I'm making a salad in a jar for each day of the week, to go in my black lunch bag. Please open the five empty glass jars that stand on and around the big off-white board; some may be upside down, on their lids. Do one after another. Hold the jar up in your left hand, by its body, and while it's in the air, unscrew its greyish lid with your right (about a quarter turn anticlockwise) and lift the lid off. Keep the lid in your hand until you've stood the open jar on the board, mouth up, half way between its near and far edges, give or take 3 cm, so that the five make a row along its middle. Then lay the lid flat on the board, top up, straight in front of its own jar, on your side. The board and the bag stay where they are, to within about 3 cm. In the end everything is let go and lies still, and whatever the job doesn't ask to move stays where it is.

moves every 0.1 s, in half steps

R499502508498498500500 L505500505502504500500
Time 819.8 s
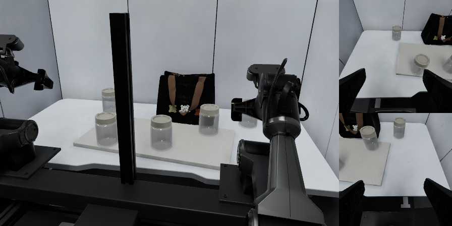C522 R556570413511556582599498488100 L405555438519546587598501478100

R499502516496496503500 L510502510502510502500
R497504539492492503500 L527504524507522503500
R494506558489488506500 L539504536511532504500
R491508573487486506500 L552506544516540507500
R490508579487488504500 L559506546516542509500
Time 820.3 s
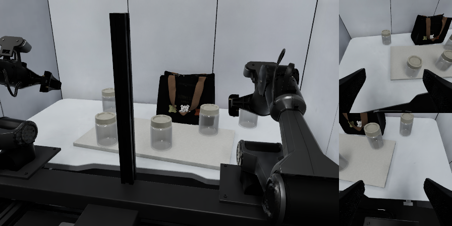C522 R555572421503563578600502494100 L411556443534541584592505461100

R490508579488488502500 L565506545518542511500
R488508579488490502500 L569506545518540511500
R482506580488488502500 L570506540521538513500
R482502580490490502500 L573506536521536513500
R482500582492492499500 L575506531521532513500
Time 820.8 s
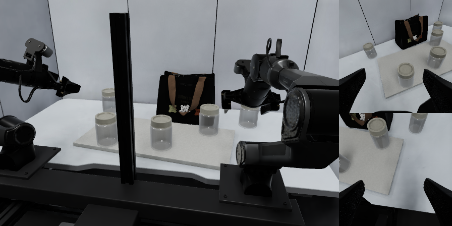C522 R551575436496572569600504502100 L425558452553535577577519439100

R482502582494492499500 L578506527520532511500
R480502583494492499500 L579506523521532513500
R480504583493492497500 L580504518521532515500
R478504581493492497500 L582504516523534514500
R478506581493494497500 L582504514523534514500
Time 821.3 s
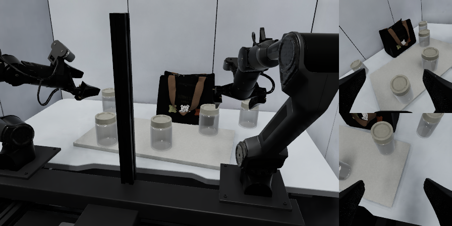C522 R547577451493577563600504506100 L440559457566531569560534428100

R478506581493494497500 L581506512522534512500
R478508581495494497500 L581506512521536513500
R476510581495494497500 L583506512521538513500
R475510579495494497500 L583506512519542513500
R475510579495494497500 L583500512516544511500
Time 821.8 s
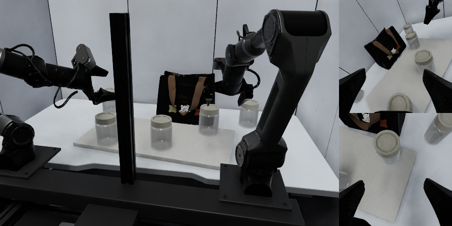C522 R543581466492582557600503509100 L456562460577530556536551422100

R475512579495494497500 L581500510514546510500
R483508556 L556498506509532506500
R484506549500496498500 L548498508507530505500
R486506547500496498500 L543504511505528505500
R484506548 L543500511507528505500
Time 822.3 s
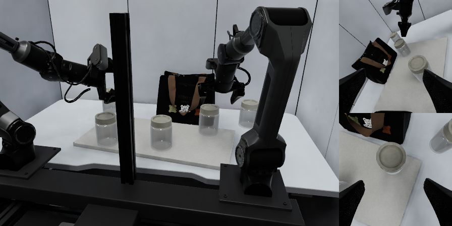C522 R540583476492584554599503511100 L468562462587532538513559420100

R488504537500496498500 L540502509505526505500
R491502528 L532502509505522503500
R494500521 L528502507503518504500
R495500517 L523502506502516502500
R495500515 L521502506502514502500
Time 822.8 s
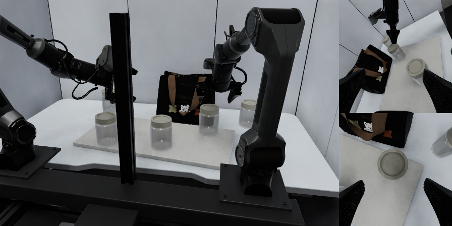C522 R539584480491584553599503512100 L474563463590534526499562421100

R494500511 L515502505500510502500
R495500509 L515502505502510502500
R497498507 L516502507502510502500
R497498509 L516500507500510502500
R497498509 L509500505500506500500
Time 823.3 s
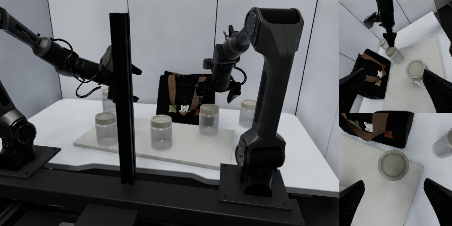C522 R538584481491584553599503512100 L476563464591535521493563423100

R497498507 L505500503
R499500504 L505500503
L503502504
L503502504
hold
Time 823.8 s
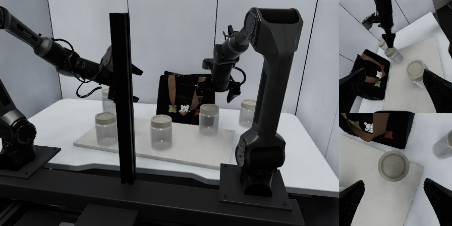C522 R538584481491584553599502513100 L477564464592535519492563423100

hold
hold
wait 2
R497504507
R496510513
R495524527
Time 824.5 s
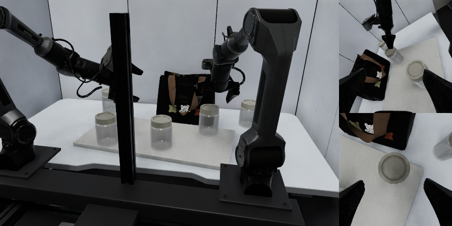C522 R538585483491584553599502513100 L477564464592535519492563423100

R494536538
R494542538
R496542533
R499536527
R500532524
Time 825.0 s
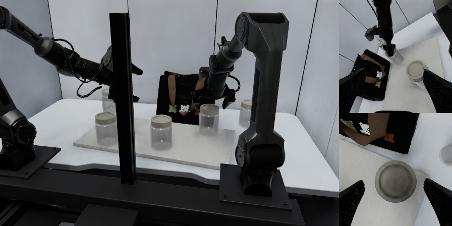C522 R536594489491584553599502514100 L477564464592535520493563423100

R501524518
R503518516
R502510510
R503504506
R504500501500502500460
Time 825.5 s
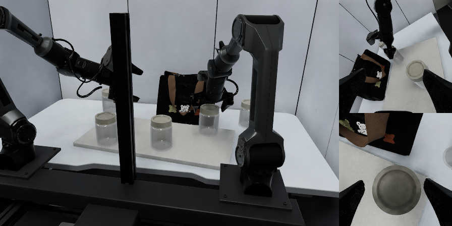C522 R536597492491584553599502514093 L477564464592535520493563423100

R504498501500502500460
R504498501500502500474
R504500499498502500487
R504500499498502500488
R504500499498500498488
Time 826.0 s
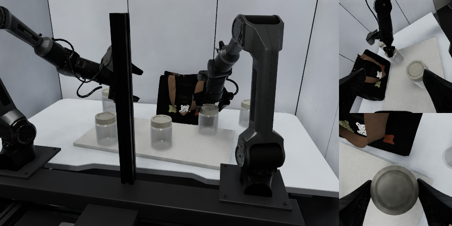C522 R536597492491584553599501514072 L477564464592535520493563423100

R502484498
R502466498
R490438490504498497490
R477408486509494496490
R462402478519490493490
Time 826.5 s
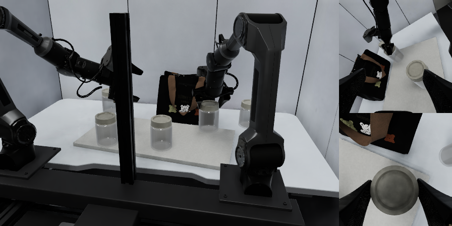C522 R535591489493585552599499515072 L477564464592535520493563423100

R451410474523488490490
R447426467526486487490
R448438460526484487490
R450440458526484487490
R449438462528482489490
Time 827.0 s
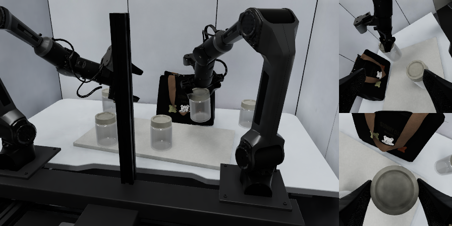C522 R524578483494577564596487525072 L477564464592535520493563423100

R447436463529482491490
R449436462529482491490
R448438460528482489490
R450440458530484487490
R450442458530484489490
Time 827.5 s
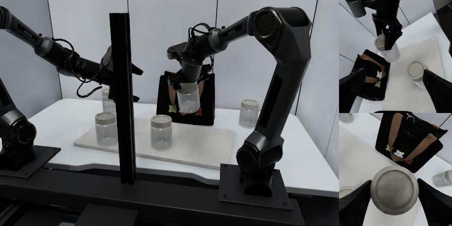C522 R512568475490565576590474534072 L477564464592535520493563423100

R452442458531484490490
R452446456531480492490
R451450454530480495490
R451460454528478497490
R456468457524480500490
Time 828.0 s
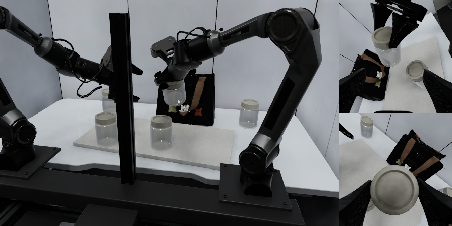C522 R500561466479551583583464543072 L477564464592535520493563423100

R470474467518486501490
R477480472514488502490
R483482475513492502490
R486484478511492502490
R491484481511494502490
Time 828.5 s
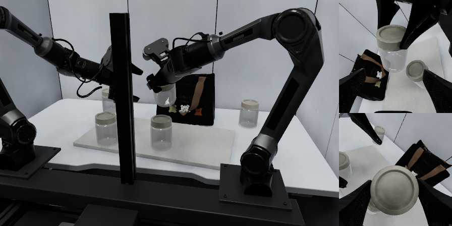C522 R493560461470546584579463548072 L477564464592535520493563423100

R493484485508496501490
R498484488508498501490
R500484490508498501490
R500484490508498501490
R498484488508498501490
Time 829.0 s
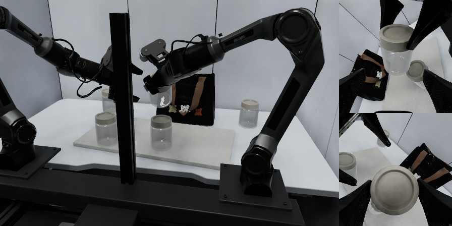C522 R490560458467544583577462551072 L477564464592535520493563423100

R501484492508500501490
R506484497506500501490
R510484500506502501490
R512486500506502499490
R510486500506502499490
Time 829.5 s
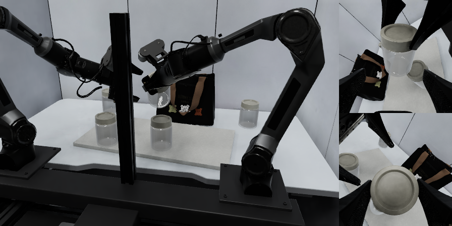C522 R490560457466543583577462551072 L477564464592535520493563423100

R510486500506502499490
R508488501
R506492501
R504496501
hold
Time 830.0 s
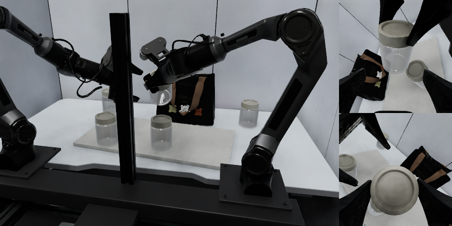C522 R491558457466542585578461550072 L477564464592535520493563423100

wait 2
L508502499
L514504500
L531512503
L545518504
L552522507
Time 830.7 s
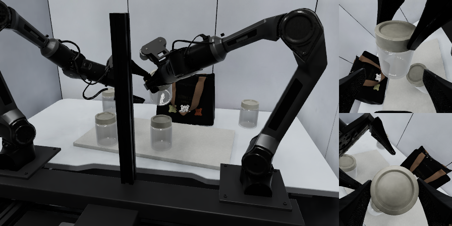C522 R491558457466541585578461550072 L482565465592534519493562422100

L552522509
L548520510
L544518510
L538516509
L534514506
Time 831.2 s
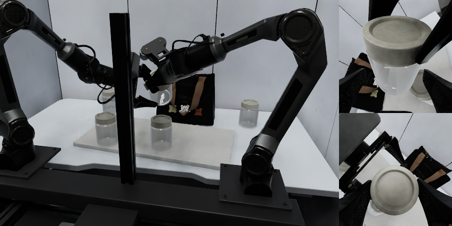C522 R491558457466541585578461550072 L492569467592535520493562422100

L527512503
L523510502
L514506500
L508504499
L502502498500500502462
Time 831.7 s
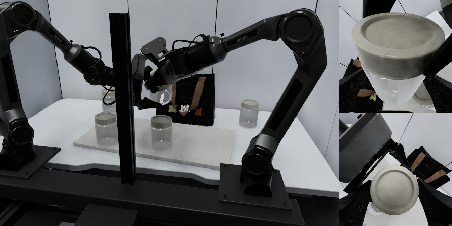C522 R491558457466541585578461550072 L495571468592535520493563422093

L502502498500500502462
L502502498500500502477
L502500498500500502489
L502500498500500502489
L500500498500500502489
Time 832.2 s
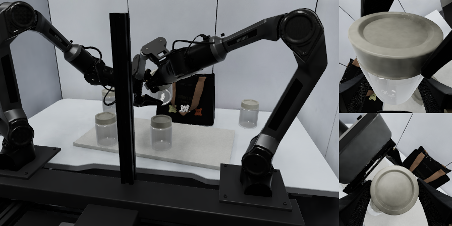C522 R491558457467541585578461550072 L495571468591535520493563422075

R498500498500496498490
R498500498499492494490
R496500499500480486490
R493502497500470476490
R491502495501462469490
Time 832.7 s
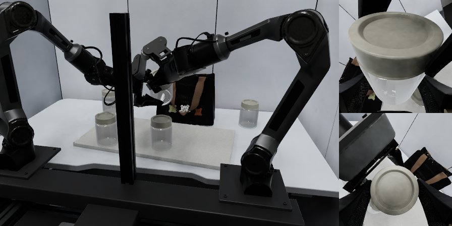C522 R491558457462544581571458556072 L495571468591536520493561421075

R491502494502458467490
R491500494503460469490
R491500494503462471490
R493500495502468475490
R496498499500472480490
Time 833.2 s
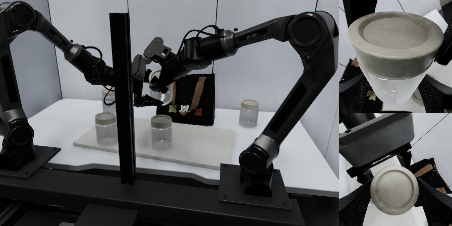C522 R491559456453552571546446570072 L495571467591536520492563422075

R496498499499476482490
R496498501499476484490
R496498501500478486490
R496498501500478486490
R496498501498478488490
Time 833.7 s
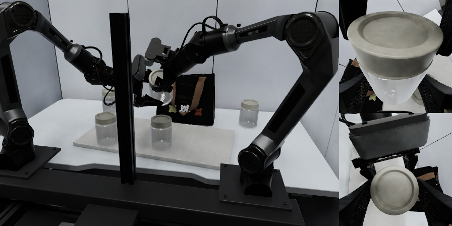C522 R492559456450559563525441576072 L495571467591536520492563423075

R496498501498478488490
R496498501497476484490
R496500503497476482490
R496500503498472478490
R496500503498468478490
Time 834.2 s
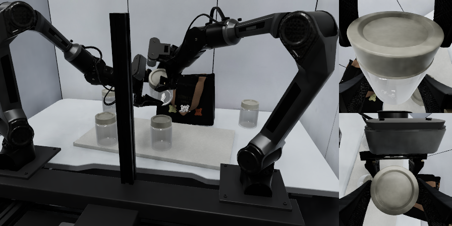C522 R492559455448567552501439580072 L495571467591536519492563423075

R496500503498464476490
R496500503497464474490
R496500503497464474490
R496500503497466474490
R498500502495466474490
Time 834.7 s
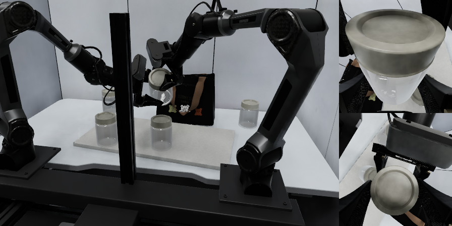C522 R492558455451579537467443575072 L495571467591536520492562422075

R498502502496466476490
R498500500495466474490
R500498498495466474490
R503488491497478482490
R504484489496488491490 L504498497
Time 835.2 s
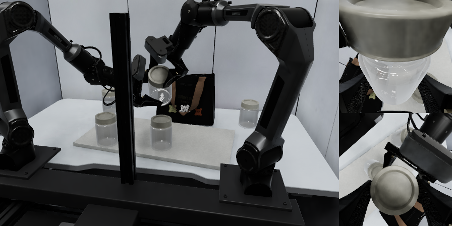C522 R493556454457587526441452565072 L495571468591536520492562422075

R505486491 L504498497
R502488489 L504496499
R500488488498498500490 L504496499
R498488490 L504496499
R501490494 L504496499
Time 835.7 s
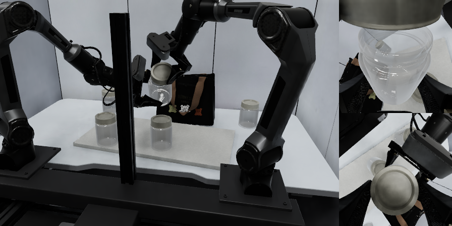C522 R495553452460588525439454564072 L495572468591537520492563422075

R505492493 L504496499
R507494495 L502496500
R503496495 L502496502
hold
R496502499496502503490
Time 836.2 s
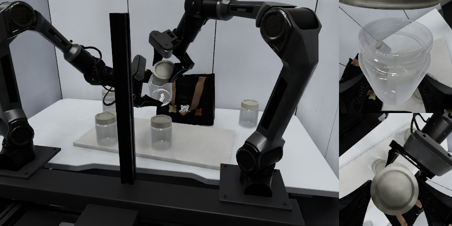C522 R496552451460588525438453563072 L495571467591536520492563422075

R496504499494502503490
R496502499495502505490
R494502499
R494502499
R496502499
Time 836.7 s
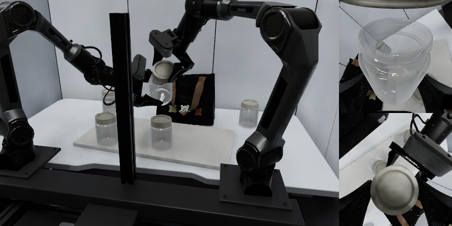C522 R496552451458588524439453564072 L495571468591536520492563422075

R498504500
R498504502
hold
hold
hold
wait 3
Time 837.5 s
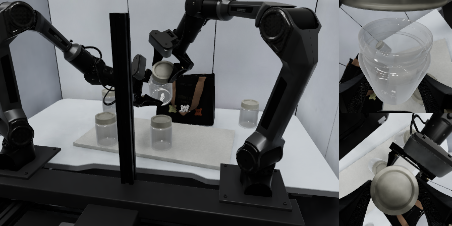C522 R496552451458588524439454565072 L495571468591536520492563422075

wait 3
R509496496500506502490
R519494491497510505490
R541488481494522511490
R560480471493532517490
R571482465489540520490 L510500500497496496490
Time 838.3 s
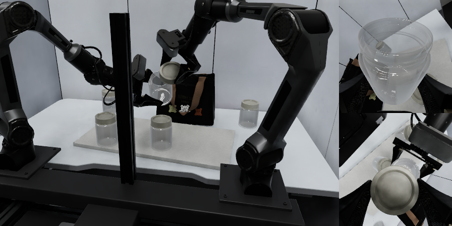C522 R503552448457586526450453573072 L495571468591536520493562422075

R573486465488544522490 L520500500493492495490
R573498465487544521490 L543502503486484492490
R571506465485544521490 L560504506482478491490
R569514467485546519490 L570512508476472490490
R568520472487546519490 L572518508474468490490
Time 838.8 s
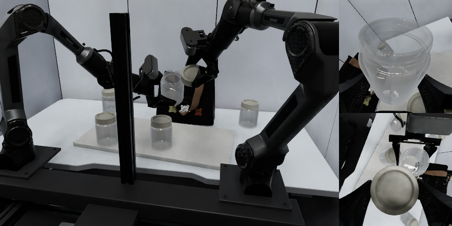C522 R518553442455582534483454587072 L506572468590532528507553415075

R565526474487546517490 L570524508474468492490
R563532479487546517490 L568528506474468492490
R560536483489548516490 L566534507475470494490
R556538486491548516490 L566538505475470494490
R551540489491548516490 L563542503475472494490
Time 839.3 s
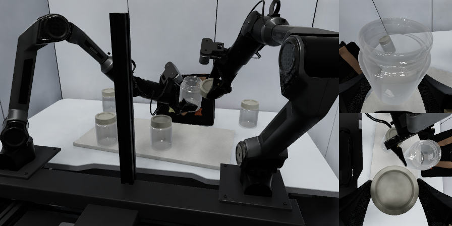C522 R531562438459582541518463591072 L521579470584534542530535411075

R549542491493548517490 L559546500477472494490
R546546494493548517490 L555550498477470494490
R544548494493548517490 L553552499479470494490
R543550492493548517490 L551552501481468493490
R543550492493548517490 L547552502483468493490
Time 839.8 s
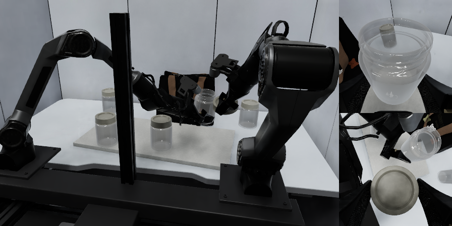C522 R540573436465581548551474582072 L532592470575538554552517416075

R541554489493548517490 L545554502483468493490
R540556485493548516490 L545554500483468493490
R537558479493548516490 L540558499484472493490
R535560478490546514490 L536560496485476495490
R528562477490544514490 L523556494491486497490
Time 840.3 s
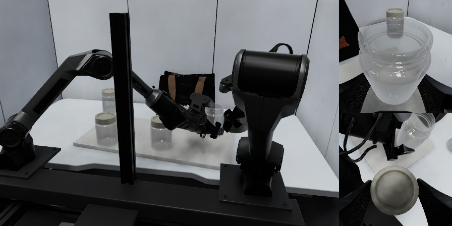C522 R547586432474581552578485561072 L540606471563543565571503429075

R525558479490540514490 L515546493496494499490
R518542485494530511490 L509528494
R510534490495524509490 L509512494
R507532493495520509490 L509504494
R505532493495518509490 L511500492504504499490
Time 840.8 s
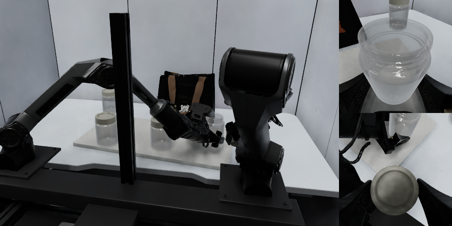C522 R550596429479582553589494545072 L540614471560544566574502432075

R505528495495516507490 L511498492504506499490
R504522497495512507490 L509498492504506501490
R504516497497510505490 L508498490504506501490
R502514498497508505490 L508502490504506501490
R499516496497508505490 L506504491502508502490
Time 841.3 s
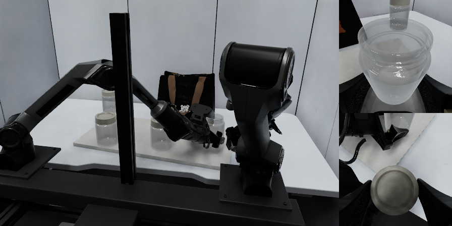C522 R551600428480583553592498538072 L540614472560543567574501433075

R499518496495508505490 L506508491502508502490
R499516496495508505490 L506510489503508504490
R500510498497506505490 L505510491503506504490
R498506498 L504510489501506504490
R498502498 L504510489501506504520
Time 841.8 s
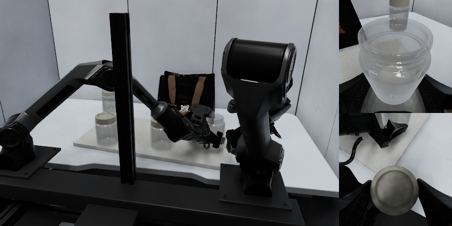C522 R551602428481583552594500534072 L541614472561542568574501433077

L504510489501508504520
L502510489501508504513
R496502499 L502512487501508506500
R496502499 L500512490501506506500
L498514490499504506500
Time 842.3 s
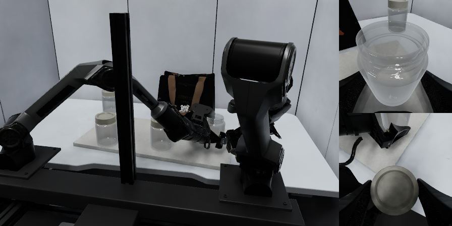C522 R551602428481583552594501533072 L541613472562541567573502432093

L498512490499504504500
L499510492
L499506496
hold
hold
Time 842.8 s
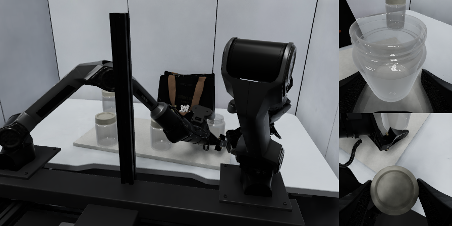C522 R551602428481583552594501534072 L541615471562543566572503431093

hold
L495494495
L490488490
L480470477
L472446470
L467428465501498494500
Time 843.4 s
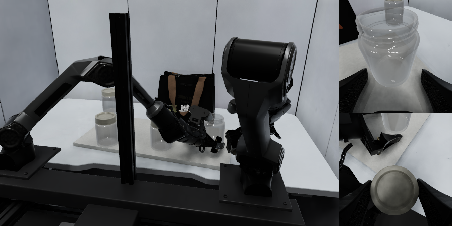C522 R551602428481583552594501534072 L537614466562545564570505429093

L465424465503496493500
L473414483501504496507
L482404501500510498507
L490408514500512500500
L483410521502516502500
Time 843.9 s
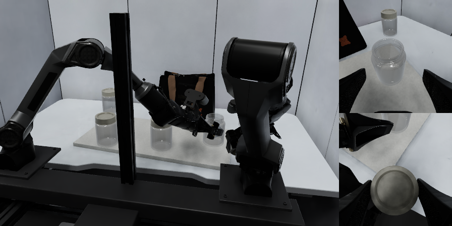C522 R551602428481583552594501534072 L534598462567544560565505424100

L474414525504516501500
L470424526504514501500
R495500505 L458434514508510501500
R490502512 L446444503508506501500
R481506528498500500490 L432456496508500501500
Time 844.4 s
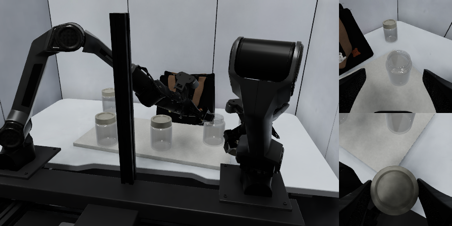C522 R548602428478583551593503535072 L526586464570545555558510419100

R473510541 L428462492508496499500
R467510553 L424466493507492495500
R464506561503504495490 L423466491507492493500
R461506566505504495490 L424468493508492490500
R457508567508504497490 L424468493508492490500
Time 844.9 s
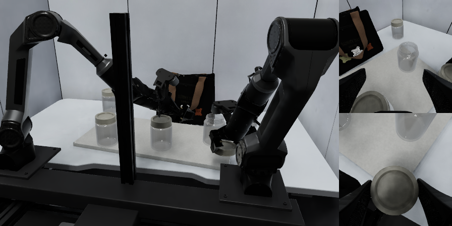C522 R540607436478586546593505535072 L509583461569543559560513421100

R455510567510504498490 L424472495506492491500
R453512569512502500490 L424474495506494491500
R465518557512502500490 L424484497505496491500
R477524545512502500490 L426492495505496491500
R489526530512502500490 L432506494502496489500
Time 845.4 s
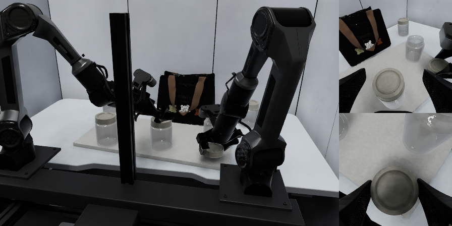C522 R533614444481586547594503533072 L493583458568540561561514422100

R492522522510500500490 L436518495500494490500
R494518513508498501490 L448530491496494491500
R495514509506498499490 L457540487494494491500
R497506509506498501490 L467548484492496491500
R497500509506498501490 L472558481491498494500
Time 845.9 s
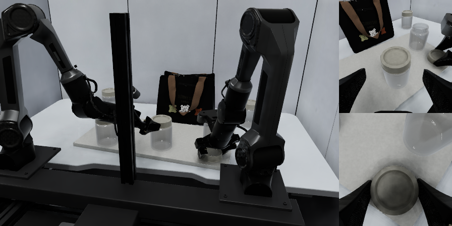C522 R533618445481585549594502533072 L483592455568541561563509423100

R497496509506498501518 L476560482491498494500
R499494506504498499518 L480560481491498494500
R499494506504498499512 L485544486493498493500
R499494506 L490528492495498493500
R500482502 L496512499499498494500
